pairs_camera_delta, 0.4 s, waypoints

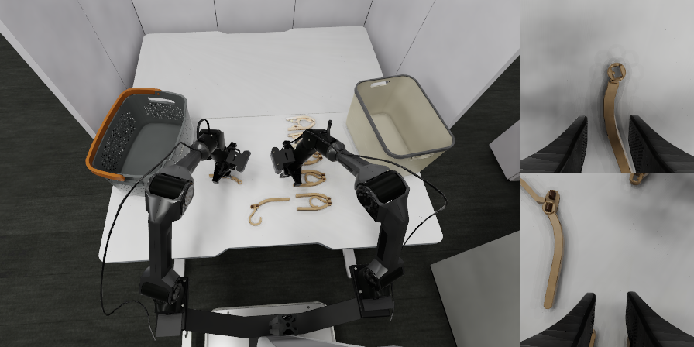R 77 -4 1013, -38 44 81, -20 -90 39, 24. L -112 -6 1070, 15 46 88, -37 85 -38, 32. Camera 993, 0 -48 -88

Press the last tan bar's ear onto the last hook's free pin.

R: position x=+14 y=+30 z=+13 rotation rx=-4.2 ry=+0.3 rz=+6.1 grip=-24 | L: position x=+3 y=+11 z=+23 rotation rx=+0.5 ry=+0.3 rz=-0.1
